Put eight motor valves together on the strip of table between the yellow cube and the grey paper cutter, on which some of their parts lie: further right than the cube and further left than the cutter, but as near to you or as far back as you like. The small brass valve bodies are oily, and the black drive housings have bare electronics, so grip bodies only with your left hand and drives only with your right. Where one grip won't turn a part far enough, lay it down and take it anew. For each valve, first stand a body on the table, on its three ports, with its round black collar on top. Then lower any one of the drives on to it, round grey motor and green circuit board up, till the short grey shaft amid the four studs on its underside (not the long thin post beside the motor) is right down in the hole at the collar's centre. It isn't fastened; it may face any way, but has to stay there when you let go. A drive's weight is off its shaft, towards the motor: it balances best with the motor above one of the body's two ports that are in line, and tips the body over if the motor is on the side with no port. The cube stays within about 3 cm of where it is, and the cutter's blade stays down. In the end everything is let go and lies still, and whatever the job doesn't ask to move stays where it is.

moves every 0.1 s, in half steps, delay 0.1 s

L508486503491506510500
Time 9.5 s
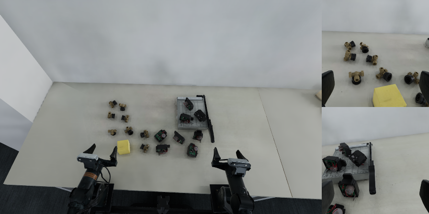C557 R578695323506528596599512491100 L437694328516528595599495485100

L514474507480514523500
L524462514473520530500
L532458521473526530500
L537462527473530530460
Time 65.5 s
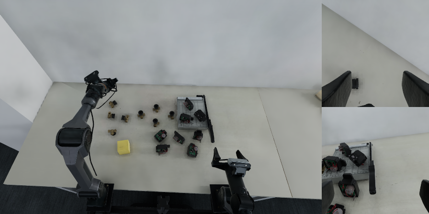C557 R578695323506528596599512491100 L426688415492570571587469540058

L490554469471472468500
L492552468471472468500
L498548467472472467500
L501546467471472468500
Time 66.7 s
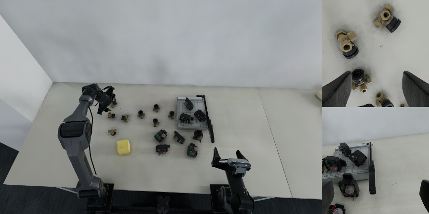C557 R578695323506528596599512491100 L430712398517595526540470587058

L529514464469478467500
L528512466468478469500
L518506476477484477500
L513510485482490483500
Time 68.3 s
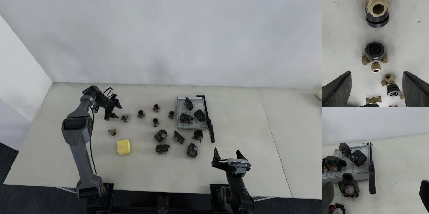C557 R578695323506528596599512491100 L439722391540592502520489597058

L497498498
hold
hold
hold
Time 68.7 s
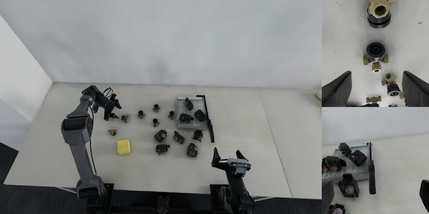C557 R578695323506528596599512491100 L438721390540591502519490598058

hold
L506522502
L512544503499500502500
L511542502
L512546503
L515544503
L517544504
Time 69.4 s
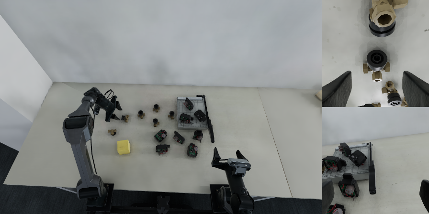C557 R578695323506528596599512491100 L439727391540592501517491598058

L515540503
L513528502
L512522501
L512522501
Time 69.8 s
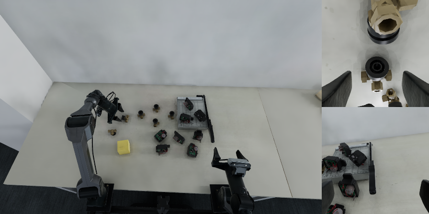C557 R578695323506528596599512491100 L440732391540592501516491598058

L510524499
L510524499
L510524499
L510524499
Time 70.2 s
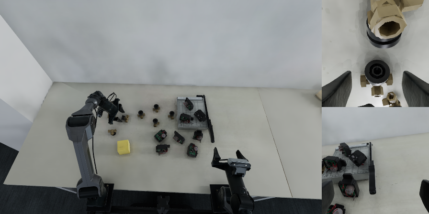C557 R578695323506528596599512491100 L441734391541591501517492598058

L508520498502504501484
L508514498502504501484
L507510497502504501493
L507508497
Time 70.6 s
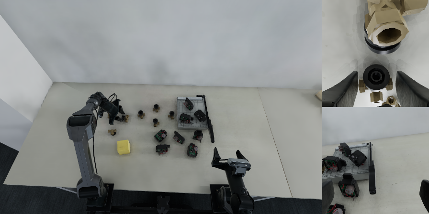C557 R578695323506528596599512491100 L441736392540591502517491598043

L507508497
L507508497
L506506499
L503504499
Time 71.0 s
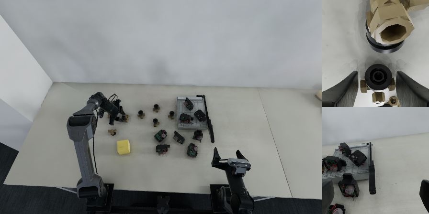C557 R578695323506528596599512491100 L442737391540591501518491598043

L502502501502502501474
L500502500500500500474
L500500500500500500487
L500500500500500500487
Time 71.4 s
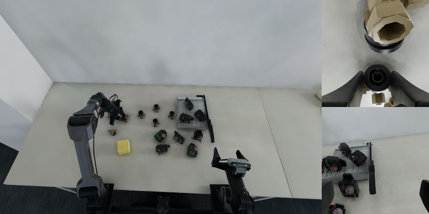C557 R578695323506528596599512491100 L442737391540592501518491598030

L500500500500500500487
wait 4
L503470502503504499490
L508440506506506499490
L520434521516520498490
L530432535524532497490
L537448542530540498490
L540458541531540497490
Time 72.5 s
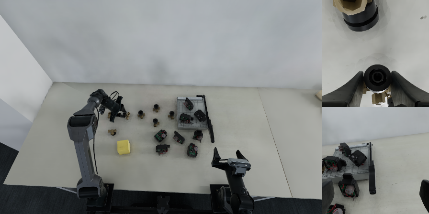C557 R578695323506528596599512491100 L444732394541591503526485595030

L542466541531540497490
L544472542531540497490
L544472542533540498490
L546472543533540498490
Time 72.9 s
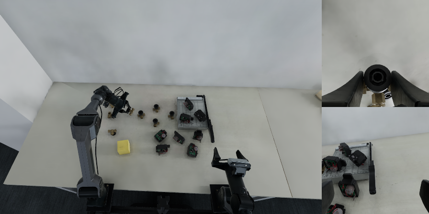C557 R578695323506528596599512491100 L451727400543590508546470583030

L546468543534538499490
L546468543534538499490
L546466543537538499490
L547464544537538499490
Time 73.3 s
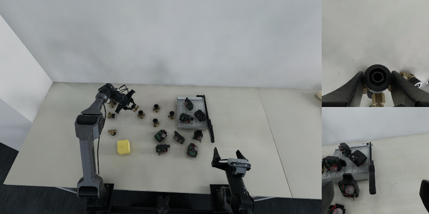C557 R578695323506528596599512491100 L459725405547588513565456562030

L549464542537538499490
L550462541537536499490
L549462538539536500490
L549460538539536500490
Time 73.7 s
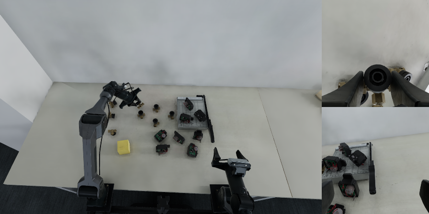C557 R578695323506528596599512491100 L467723410551585517576447538030

L550458536539536500490
L551458535539536500490
L553460533540536501490
L554462531540536501490
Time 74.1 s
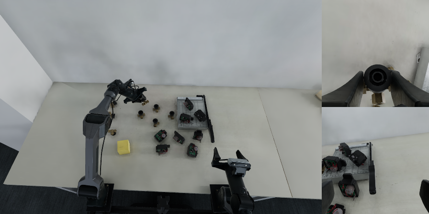C557 R578695323506528596599512491100 L475720414554581521581443511030

L555470530540536501490
L556474528540536501490
L557478526540534501490
L556480524540534501490
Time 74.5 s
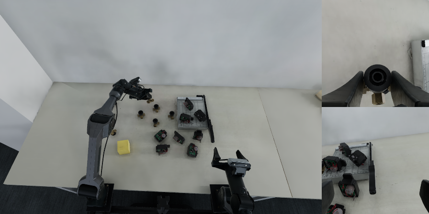C557 R578695323506528596599512491100 L484719417558578524581444482030

L558480522540534501490
L558480522540534501490
L558478522542534502490
L559478520542534502490
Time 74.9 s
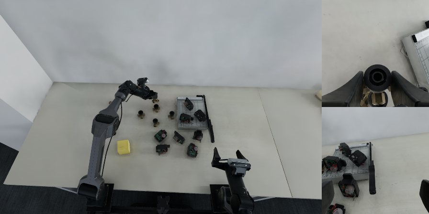C557 R578695323506528596599512491100 L493721419562574526576452456030

L558478518542534502490
L559478516542532502490
L559478513542532502490
L559478513543532500490
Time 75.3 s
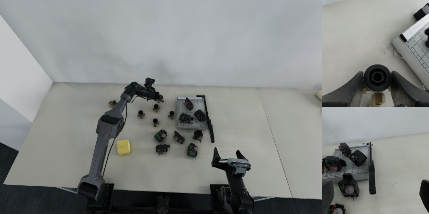C557 R578695323506528596599512491100 L502722420566570527565464433030

L558478510543532500490
L559478509543530500490
L559478509545530501490
L558480508545530501490
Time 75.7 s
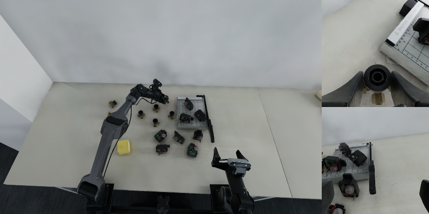C557 R578695323506528596599512491100 L510724419569567527553479418030

L540476508532520500490
L525486510521510497490
L514492512515504496490
L510496514515502496490
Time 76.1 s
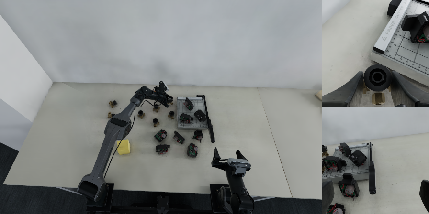C557 R578695323506528596599512491100 L518727419572563528540494408030

L509498511511502498490
L510498507508502498490
L510496507507502497490
L510490509509502497490
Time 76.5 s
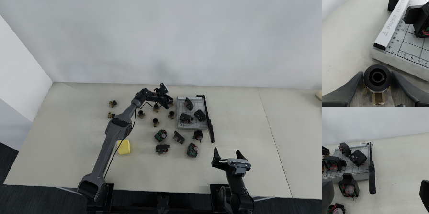C557 R578695323506528596599512491100 L518731419572563528538498408030

L509486511511502495490
L510490509509500497490
L509490508507500497490
L507488507
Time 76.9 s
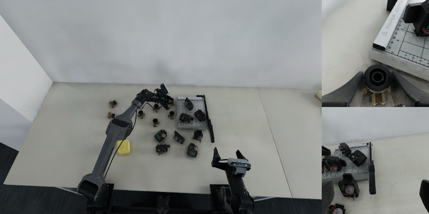C557 R578695323506528596599512491100 L519732419573562529537501407030

L504488505
L504488505
L504488505
L504488505
L502488504
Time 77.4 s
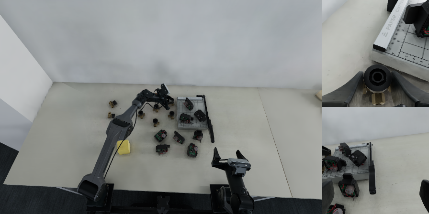C557 R578695323506528596599512491100 L520732420573561529536501407030

L502490504
L502490504
L502490504
L501490503
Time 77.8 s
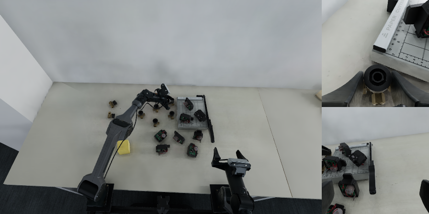C557 R578695323506528596599512491100 L520732420573561530536501407030

L499492502
L499494502
L499494502
L499494502
L499494502
L499496502
L499496502
L499496502
L499496502
L500496500
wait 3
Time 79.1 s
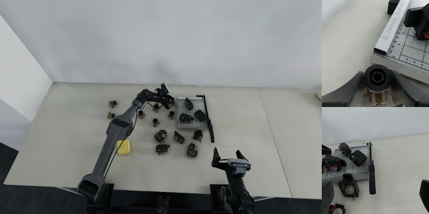C557 R578695323506528596599512491100 L520731420574560530537502407030

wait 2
L500506500
L499512502
L499510502
L500510500
L500510500500500500516
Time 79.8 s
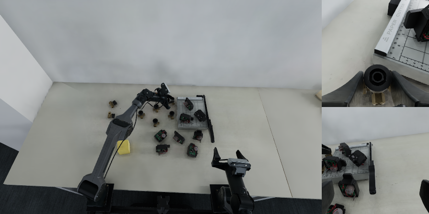C557 R578695323506528596599512491100 L520730420574560530537502407030

L500512500500500500516
L500512500500500500511
L498514499
L498514499
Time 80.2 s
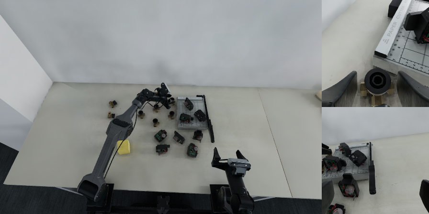C557 R578695323506528596599512491100 L521730420574559531537502407045

L498514499
L481488492
L465464488
L445450492499500504500
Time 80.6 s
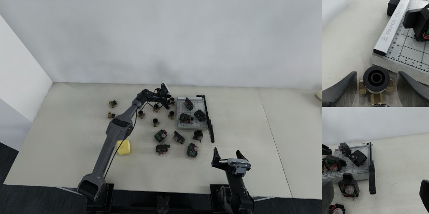C557 R578695323506528596599512491100 L520730419574560530536502407045

L426440506502498504500
L420446508504498505500
L415466508502498508513
L413484507499500512513
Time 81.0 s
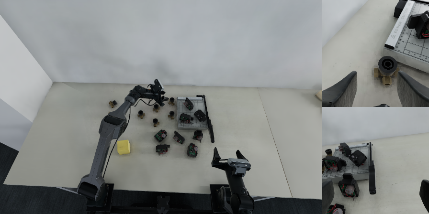C557 R578695323506528596599512491100 L509721421572561534539504408049

L413492507498502513506
L411496507498502513500
L408496503498502513500
L408494503498500513500
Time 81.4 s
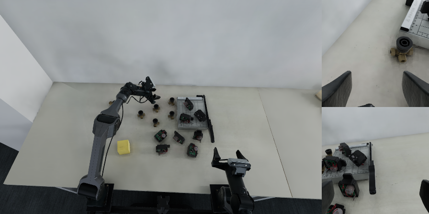C557 R578695323506528596599512491100 L494719424568565535541507409058

L439496497499502509500
L440496496498502511500
L431496495498502511500
L418496493497502512500
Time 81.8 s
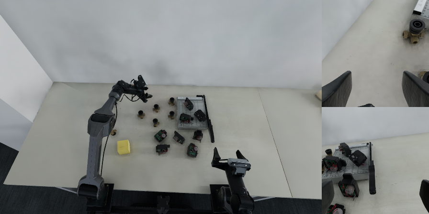C557 R578695323506528596599512491100 L483719425564568536542509410058

L437496494498500511500
L433496491498500511500
L427496490497500512500
L418496486494500513500
